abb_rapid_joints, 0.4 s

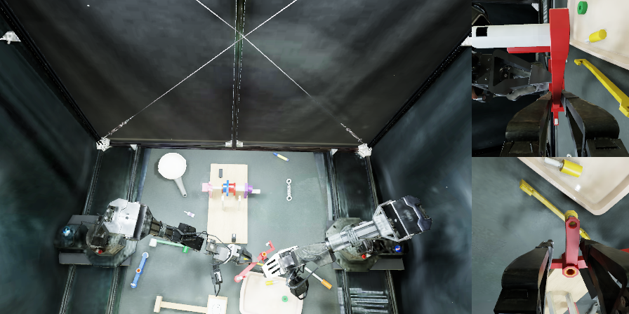R joints 17 -6 37 -7 45 -97, -83 -139 93, 1 24 -97, -49 85 21, 27. L joints -5 27 31 14 -44 78, -76 -86 94, -26 -93 -25, -2 26 -96, 8. Camera -218 11 1249, 43 -1 -90, 2 -100 2
T_ROB_R: MoveAbsJ [17.4,-5.9,36.6,-6.8,45.0,-96.8], vmax, fine, tool0;
T_ROB_R: g_MoveTo 27.2;
T_ROB_L: MoveAbsJ [-4.6,27.0,31.0,14.4,-44.2,77.8], vmax, fine, tool0;
T_ROB_L: g_MoveTo 7.7;

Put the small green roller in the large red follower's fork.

T_ROB_R: MoveAbsJ [27.6,-4.0,31.9,-6.0,54.3,-71.1], vmax, fine, tool0;
T_ROB_R: g_MoveTo 39.9;
T_ROB_L: MoveAbsJ [-4.3,25.6,33.5,14.9,-46.1,70.3], vmax, fine, tool0;
T_ROB_L: g_MoveTo 0.0;
